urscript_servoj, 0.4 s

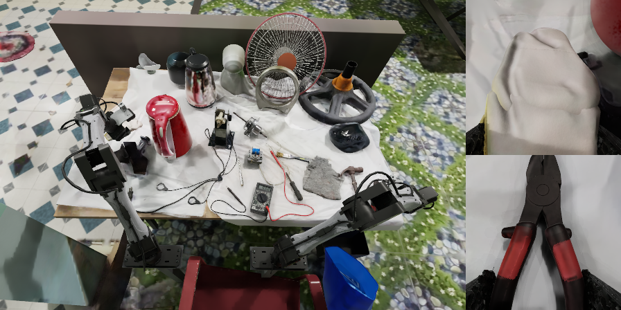R joints -70 132 99 -42 -26 -52, 241 -673 23, 49 -8 -87, -24 -97 -4, 61. L joints 27 125 112 -51 21 69, 492 420 140, 53 -13 -84, -64 -71 -30, 64. Camera -183 -42 996, 54 -1 -84, 1 -100 2
servoj([-1.2187, 2.3007, 1.7345, -0.7268, -0.4486, -0.9091]) # right
rq_move(89) # right
servoj([0.4753, 2.1741, 1.9512, -0.8870, 0.3609, 1.1991]) # left
rq_move(83) # left

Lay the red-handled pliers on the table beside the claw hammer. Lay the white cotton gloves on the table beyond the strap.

servoj([-1.2068, 2.3503, 1.7500, -0.6370, -0.5487, -0.9695]) # right
rq_move(201) # right
servoj([0.3314, 2.5845, 2.4607, -0.9406, 0.2966, 1.0803]) # left
rq_move(193) # left
